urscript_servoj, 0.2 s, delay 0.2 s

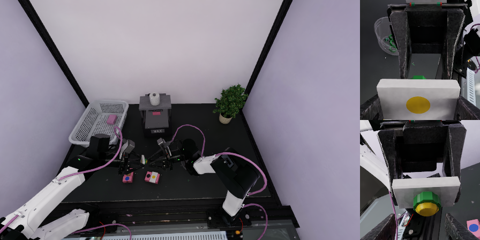R joints 39 100 37 69 -65 35, 195 49 202, -25 97 4, 84 23 -49, 39. L joints -19 59 41 -27 58 10, 195 90 210, 9 -92 -38, -85 -27 46, 53. Camera -113 -54 847, 65 -4 -76, -4 -100 2
servoj([0.6790, 1.7370, 0.6509, 1.2008, -1.1392, 0.6146]) # right
rq_move(147) # right
servoj([-0.3280, 1.0338, 0.7213, -0.4683, 1.0077, 0.1808]) # left
rq_move(107) # left

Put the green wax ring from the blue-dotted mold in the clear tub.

servoj([0.7058, 1.7445, 0.6994, 1.1559, -1.1049, 0.5815]) # right
rq_move(149) # right
servoj([-0.3287, 1.0379, 0.7249, -0.4574, 1.0293, 0.1852]) # left
rq_move(138) # left
